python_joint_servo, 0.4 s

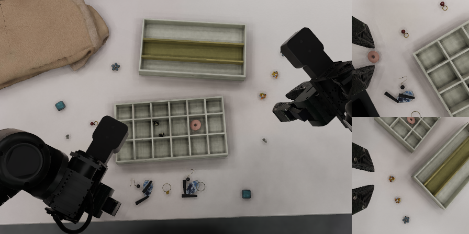R joints -17 -38 31 -107 -21 74 20, 414 -224 74, 26 22 -94, 65 -76 0, 25. L joints -22 38 -54 -99 96 69 59, 245 152 13, 1 0 -100, -49 -87 0, 33. Camera 157 3 943, 26 -1 -97, -4 -100 0
right.servo_j([-0.292, -0.668, 0.540, -1.876, -0.360, 1.298, 0.350])
right.gripper.move(0.025)
left.servo_j([-0.381, 0.671, -0.944, -1.731, 1.681, 1.199, 1.022])
left.gripper.move(0.033)

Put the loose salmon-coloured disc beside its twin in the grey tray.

left.servo_j([-0.414, 0.679, -0.986, -1.724, 1.689, 1.181, 1.006])
left.gripper.move(0.014)
